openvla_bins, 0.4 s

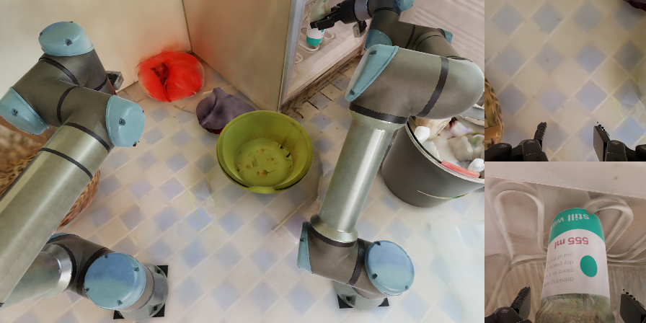R 277 -522 1093, -62 -15 77, -64 67 -38, 87. L -308 -55 779, 1 50 87, 99 10 -6, 49. Camera 918, 0 -50 -86

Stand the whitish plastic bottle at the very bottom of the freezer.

148 132 106 128 128 128 254 128 128 128 128 128 128 142
